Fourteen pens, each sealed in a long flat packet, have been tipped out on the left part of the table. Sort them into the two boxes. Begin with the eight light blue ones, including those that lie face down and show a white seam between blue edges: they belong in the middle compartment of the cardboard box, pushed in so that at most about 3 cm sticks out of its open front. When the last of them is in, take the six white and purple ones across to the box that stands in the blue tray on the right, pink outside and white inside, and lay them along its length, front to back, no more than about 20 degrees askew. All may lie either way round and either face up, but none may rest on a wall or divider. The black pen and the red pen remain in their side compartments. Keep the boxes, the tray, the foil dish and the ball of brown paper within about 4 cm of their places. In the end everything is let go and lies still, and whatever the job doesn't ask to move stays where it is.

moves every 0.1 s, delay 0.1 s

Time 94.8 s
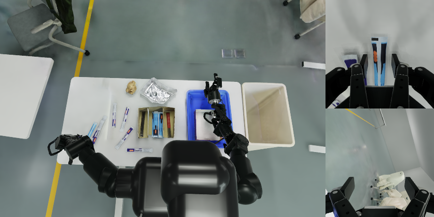C572 R569782394496513599535407513088e583740284 L376835298505599516594501465030e408725277

L502501500500500500471e497498497
L501501500500500500482e497498497
L500501499500499500481
L500501498499499500481
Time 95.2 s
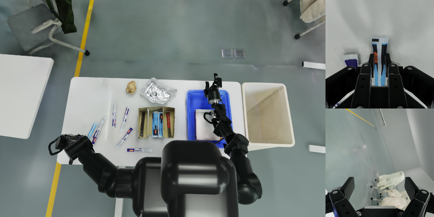C572 R569782394496513599535407513088e583740284 L376835298505598516594501465020e407724277

hold
L501490500
L501479500
L497455505
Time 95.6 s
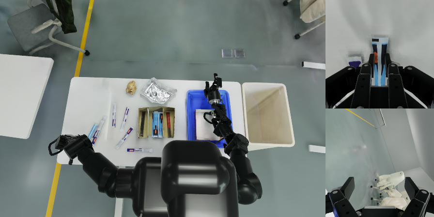C572 R569782394496513599535407513088e583740284 L377832296506599514594499465020e406717279

L497438508
L497440513504499500490
L498450515504499500490e489448491
L499472510e492471490
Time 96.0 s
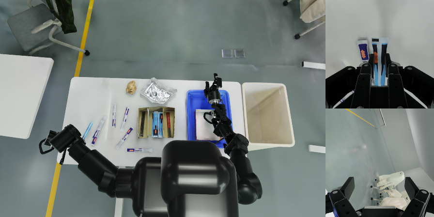C572 R569782394496513599535407513088e583740284 L377811295506599513593499464020e402698282

L498489509503499500490
L500498504
L500499503
L500499503
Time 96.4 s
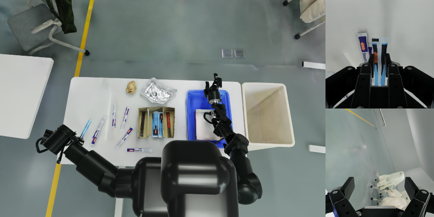C572 R569782394496513599535407513088e583740284 L376809297506599515594500465020e401693280

L500499503
hold
hold
hold
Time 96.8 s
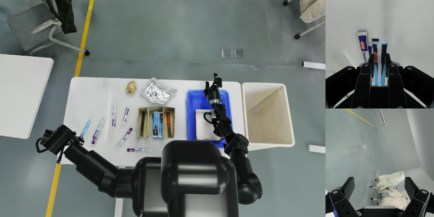C572 R569782394496513599535407513088e583740284 L376809298506599516594500465020e401692281

hold
L515500503
L530500505500498500490
L554498510500496499490
L568498514499495499490
L577497516499494498490
